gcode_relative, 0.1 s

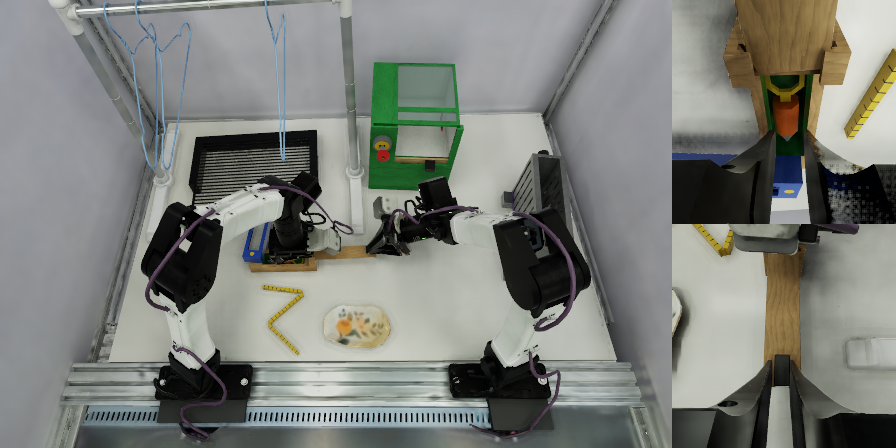R 288 -57 71, -4 93 -37, 100 4 -2, 12. L 283 158 39, -5 -1 -100, -100 0 5, 23. Camera -174 -13 980, 50 4 -87, 0 -100 -4

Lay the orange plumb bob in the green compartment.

T1 G91 G1 X0.0 Y0.0 Z0.0 A0.0 B0.0 C0.0 S0.0
T2 G91 G1 X-3.8 Y4.5 Z5.9 A0.1 B0.0 C1.8 S28.6
